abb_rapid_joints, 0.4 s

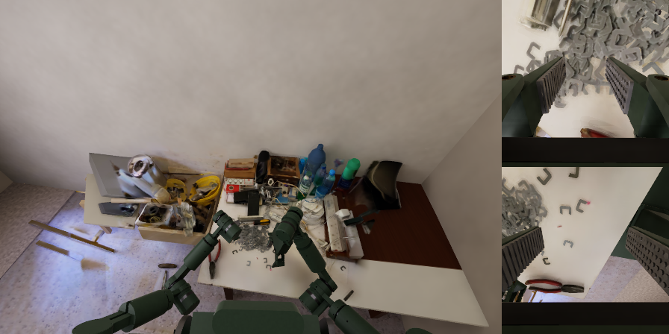R joints 152 -121 62 72 27 -130 -43, 388 -84 149, -4 17 -98, -98 -22 0, 85. L joints -123 -116 128 -75 4 98 18, 558 98 50, 31 -13 -94, -85 -48 -21, 45. Camera -40 20 1185, 69 0 -72, 2 -100 2
T_ROB_R: MoveAbsJ [152.0,-121.5,62.1,72.5,27.0,-130.5,-43.1], vmax, fine, tool0;
T_ROB_R: g_MoveTo 84.8;
T_ROB_L: MoveAbsJ [-122.8,-115.5,127.9,-75.3,4.3,97.9,18.5], vmax, fine, tool0;
T_ROB_L: g_MoveTo 44.7;

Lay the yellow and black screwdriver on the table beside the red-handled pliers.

T_ROB_R: g_MoveTo 85.2;
T_ROB_L: MoveAbsJ [-134.5,-114.5,117.7,-56.7,-11.3,85.0,38.0], vmax, fine, tool0;
T_ROB_L: g_MoveTo 46.2;
